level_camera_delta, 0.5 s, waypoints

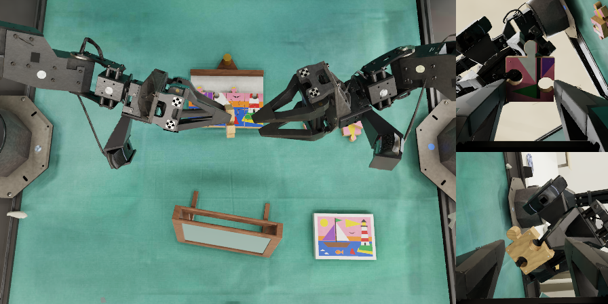R 52 463 128, -92 19 -35, -25 -96 12, 47. L -12 479 151, 94 25 -23, -10 85 51, 37. Camera 664, 0 98 19, 100 0 0

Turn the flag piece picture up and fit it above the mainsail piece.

R522526510453531468506 L498534531510467539489
